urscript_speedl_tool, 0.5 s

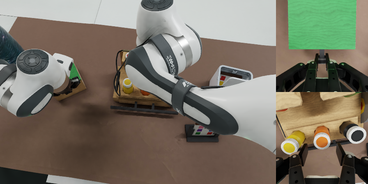R 44 602 332, 0 100 0, 96 0 -28, 58. L -289 686 325, -13 97 23, 88 0 48, 19. Camera 777, 1 91 42, 100 -1 0

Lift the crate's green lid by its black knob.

speedl(in_tool([0.000, 0.002, -0.001, 0.00, 0.00, 0.00]), a=5) # right
rq_move(82) # right
speedl(in_tool([0.096, -0.001, -0.130, 0.00, 0.00, 0.00]), a=5) # left
rq_move(255) # left
